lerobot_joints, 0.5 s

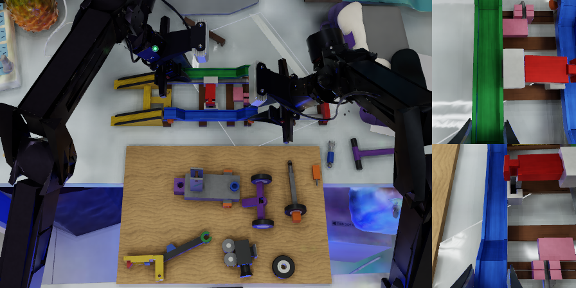R joints 11 118 78 -32 -50 -71, 389 -95 42, 2 77 -64, 100 -3 0, 22. L joints -22 145 137 -68 32 68, 472 28 55, -2 -58 -82, -100 4 0, 22. Camera -5 -2 855, 37 -2 -93, -4 -100 1
{"right_j1.pos": 11.0, "right_j2.pos": 118.1, "right_j3.pos": 77.5, "right_j4.pos": -32.5, "right_j5.pos": -49.9, "right_j6.pos": -70.6, "right_grip.pos": 25, "left_j1.pos": -21.8, "left_j2.pos": 145.0, "left_j3.pos": 136.8, "left_j4.pos": -68.0, "left_j5.pos": 31.9, "left_j6.pos": 67.5, "left_grip.pos": 25}

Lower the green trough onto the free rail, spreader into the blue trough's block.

{"right_j1.pos": 11.0, "right_j2.pos": 118.1, "right_j3.pos": 77.5, "right_j4.pos": -32.5, "right_j5.pos": -49.9, "right_j6.pos": -70.6, "right_grip.pos": 0, "left_j1.pos": -22.0, "left_j2.pos": 145.6, "left_j3.pos": 136.8, "left_j4.pos": -66.8, "left_j5.pos": 30.8, "left_j6.pos": 67.3, "left_grip.pos": 0}
